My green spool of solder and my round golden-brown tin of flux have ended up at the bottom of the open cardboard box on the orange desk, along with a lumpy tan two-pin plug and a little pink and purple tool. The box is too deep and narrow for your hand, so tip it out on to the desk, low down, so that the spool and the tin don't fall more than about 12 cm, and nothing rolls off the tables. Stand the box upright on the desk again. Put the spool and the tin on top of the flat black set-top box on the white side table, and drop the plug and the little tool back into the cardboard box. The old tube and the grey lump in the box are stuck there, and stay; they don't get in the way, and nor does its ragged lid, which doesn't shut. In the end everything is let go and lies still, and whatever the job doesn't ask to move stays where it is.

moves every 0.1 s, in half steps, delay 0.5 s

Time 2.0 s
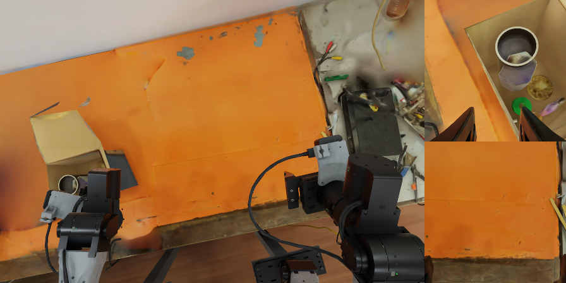C582 R549646258488587547597501523098 L416678239437577507510499599036

L492502492499476512500
L492498492499476512500
L492500492497476512500
L492498492495480511500
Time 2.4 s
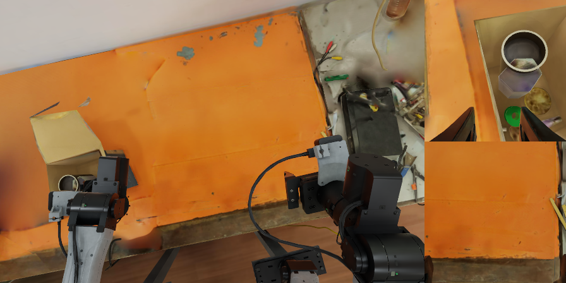C582 R549646258488587547597501523098 L416681240435576499491494599036

L492496490495484511500
L493492486494490511500
L493488486494494511500
L492488488492498508500
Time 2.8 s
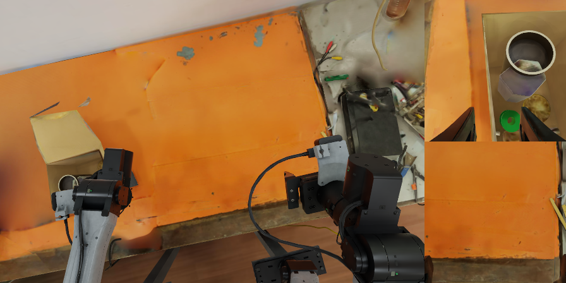C582 R549646258488587547597501523098 L416683241434575492479492597036

L492486490492500508500
L492488490490500508500
L492488490490500508500
L494490490492500508500
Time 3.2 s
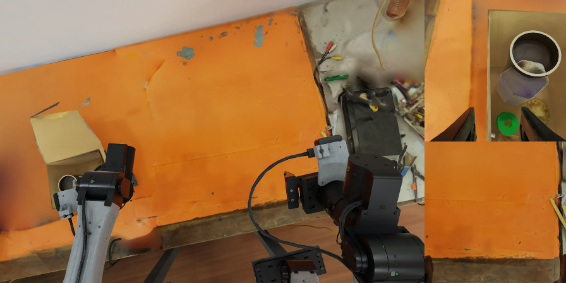C582 R549646258488587547597501523098 L416684241434574489473490596036

L496494491493502505500
L499496496
hold
hold
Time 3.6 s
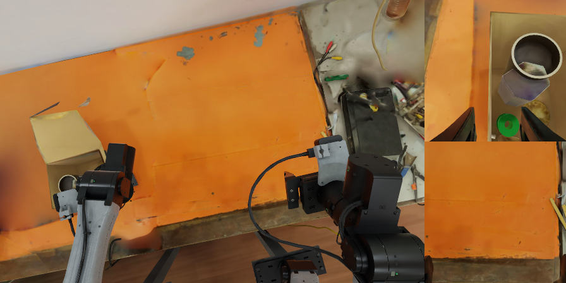C582 R549646258488587547597501523098 L416684241433573488472491596036

hold
hold
L490528500500500500494
L478556497500500500494
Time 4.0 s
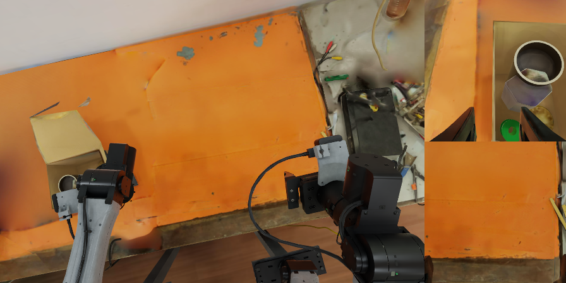C582 R549646258488587547597501523098 L415683239431571486473493596036

L470578496
L466582497
L472556506506500499500
L479542510508502500500
L486534509508502500500
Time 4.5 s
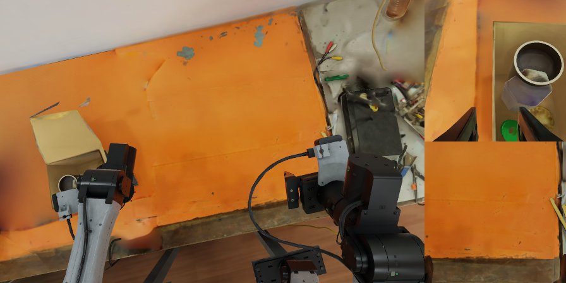C582 R549646258488587547597501523098 L415685239431571486474494596030

L487528503
L489518502
L489510502
L492508500
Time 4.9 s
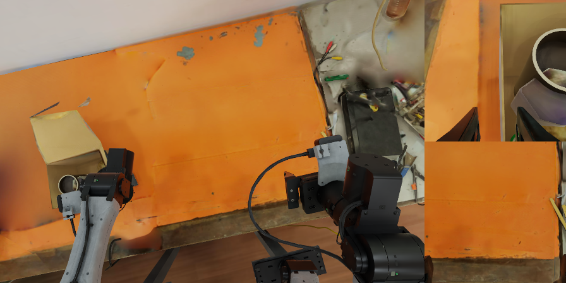C582 R549646258488587547597501523098 L411694238431571485474495596030

L492508498
L493508496
L493506496500498500470
L495504497500500500470
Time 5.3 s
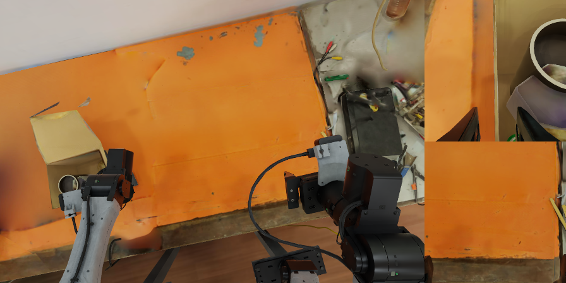C582 R549646258488587547597501523098 L411697239431571487474493596030

L499502496500500500489
L498504498
L498504498
L498504498
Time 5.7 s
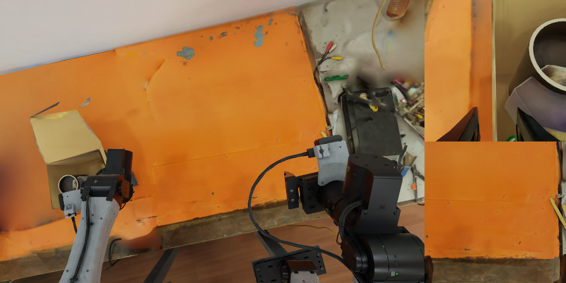C582 R549646258488587547597501523098 L410698239431571487474493596011

L500492498
L500478498
L500456498
L498434498
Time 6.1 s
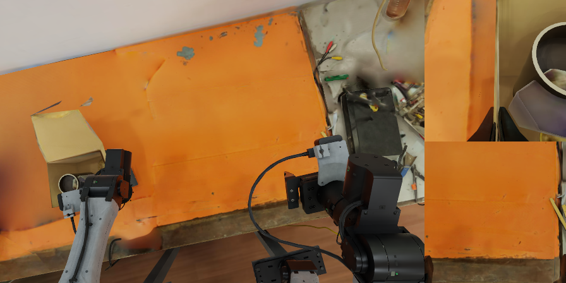C582 R549646258488587547597501523098 L410697239431571487475493596004

L498436498
L498442502
L496450507509498504498
L495454511511498505498
L495454513513498505498
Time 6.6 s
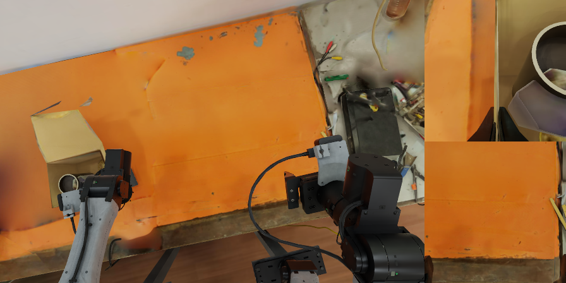C582 R549646258488587547597501523098 L410696238432572485475496597003

L495454515515498505498
L495460513513498505498
L494468507511498505498
L496476501509498506498
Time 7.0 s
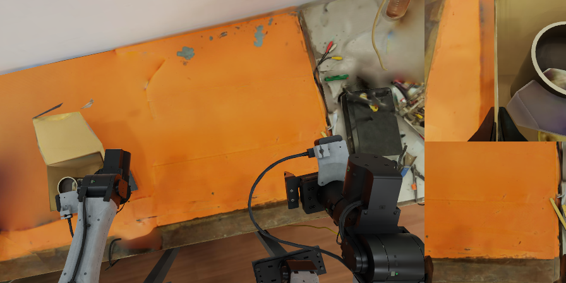C582 R549646258488587547597501523098 L410695236433572482475500597003

L496482501507498506498
L496490501
L495496503
L497498503
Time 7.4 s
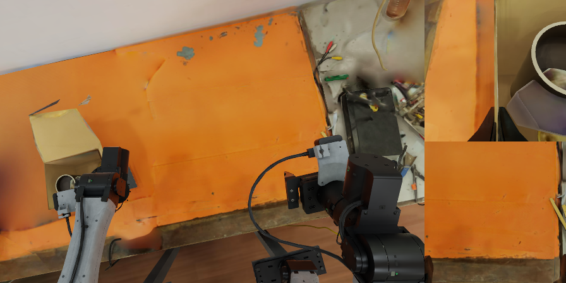C582 R549646258488587547597501523098 L410691238433572485475497597003

L497498503
L497500503
hold
hold
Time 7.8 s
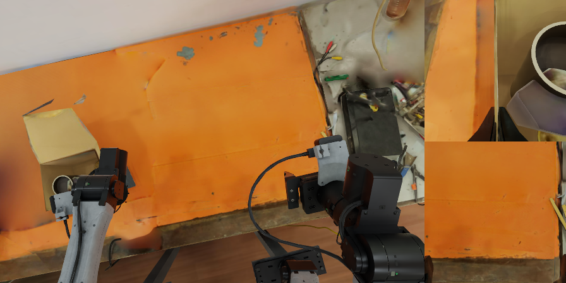C582 R549646258488587547597501523098 L410689238432572486473494596003

hold
hold
hold
hold
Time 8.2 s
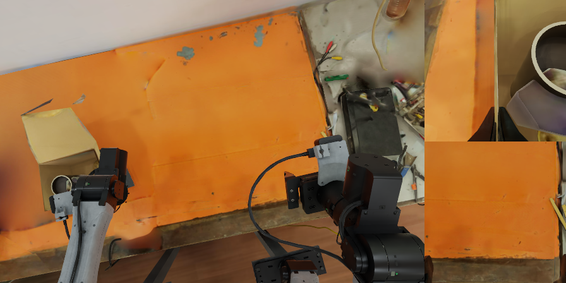C582 R549646258488587547597501523098 L410689238431571486474494596003

hold
hold
hold
hold
L518494504500502490498
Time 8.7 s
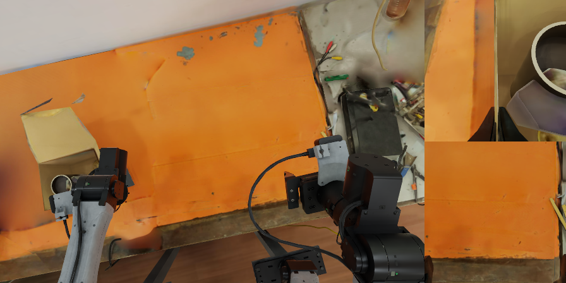C582 R549646258488587547597501523098 L410689238431571486474493596003

L533486509504504480498
L560486517508506465498
L583490522511506451498
L605494525511508441498
L618498524510510437498
L593504514505508448498
L596504511505510448498
L602500512506510446498
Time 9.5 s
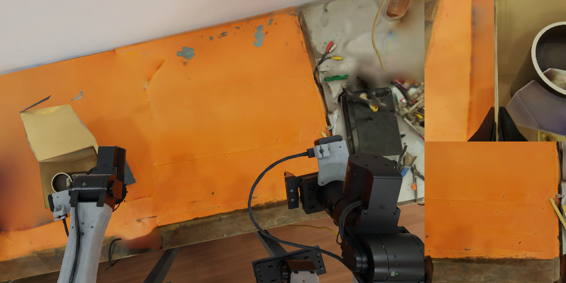C582 R549646258488587547597501523098 L413687241437577490474491596003

L589496513506510452498
L602494518510512447498
L612494520510514443498
L599496517509512449498
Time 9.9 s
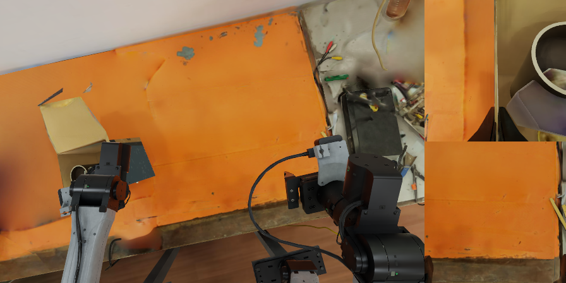C582 R549646258488587547597501523098 L425686245453588496475491596003

L608496521510514445498
L618496524511516441498
L604494521512514447498
L617494526515518442498
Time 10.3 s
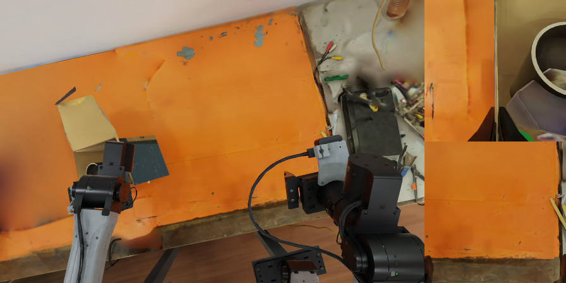C582 R549646258488587547597501523098 L434686246468595500477493597003

L625494527516520438498
L611494524514518444498
L621500518511520439498
L628506514510524435498
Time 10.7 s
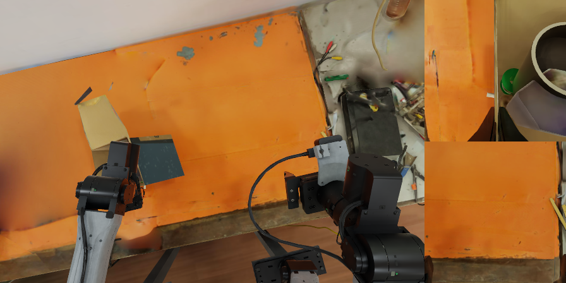C582 R549646258488587547597501523098 L444687247484599501479495598003

L612504510508522442498
L621504510509524439498
L628502512513524433498
L634508513515524423498
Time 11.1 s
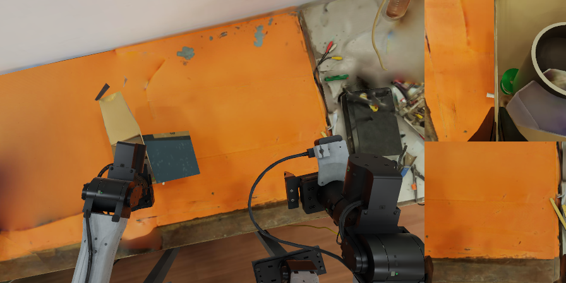C582 R549646258488587547597501523098 L454687250500600507483493598003

L636508513514526417498
L629506520515524413498
L619502526517522412498
L605492525517518414498
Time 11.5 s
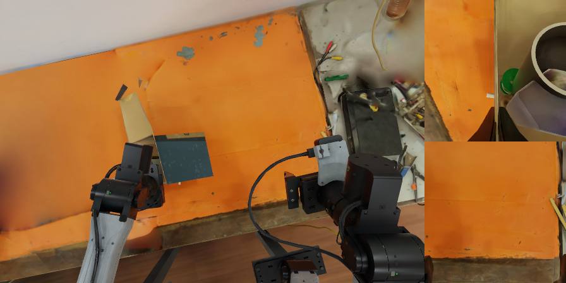C582 R549646258488587547597501523098 L463690250515599507486495599003

L592482520514518415498
L580474519511516421498
L576470519513518423498
L578468519512520425498
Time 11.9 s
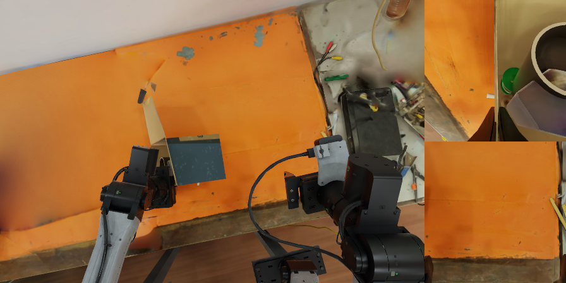C582 R549646258488587547597501523098 L474697250537593508489495599003

L579470515510522426498
L575470512508522428498
L570466509507522430498
L568464507509522430498
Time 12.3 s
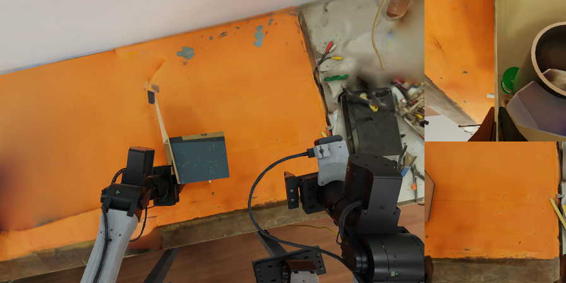C582 R549646258488587547597501523098 L478698252554584512487494599003

L569464505507522430498
L569466505507524430498
L569466505507524430498
L569466503505526429498
